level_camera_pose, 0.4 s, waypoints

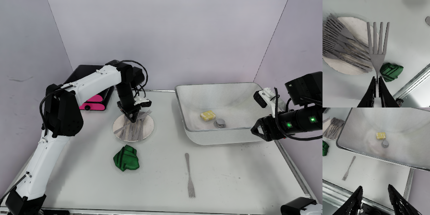R 330 416 375, -20 82 53, 94 0 35, 50. L -117 555 545, 14 99 -10, 58 -16 -80, 5. Camera 677, 1 66 75, 100 -2 0
R582604344480582553594500535050 L471639386514599490558484420005

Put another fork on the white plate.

R582604344480582553593500536050 L462646401530595489594468484000
